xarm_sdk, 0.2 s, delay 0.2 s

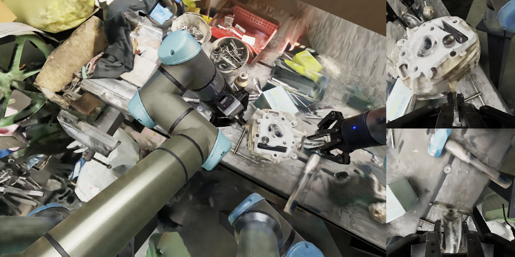R 307 -347 233, 1 25 -97, -100 8 1, 30. L 387 -151 215, -24 -57 -78, -60 72 -34, 8. Camera 194 15 815, 28 -4 -96, -4 -100 3
right.set_servo_cartesian([307.4, -346.8, 232.6, 179.5, 14.7, -94.7])
right.set_gripper_position(290)
left.set_servo_cartesian([386.7, -151.2, 215.2, -156.7, -31.4, -152.8])
left.set_gripper_position(77)

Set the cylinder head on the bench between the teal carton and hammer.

right.set_servo_cartesian([299.6, -433.1, 192.6, 179.8, 14.8, -90.6])
right.set_gripper_position(0)
left.set_servo_cartesian([364.8, -231.6, 172.3, -156.9, -31.7, -148.6])
left.set_gripper_position(4)
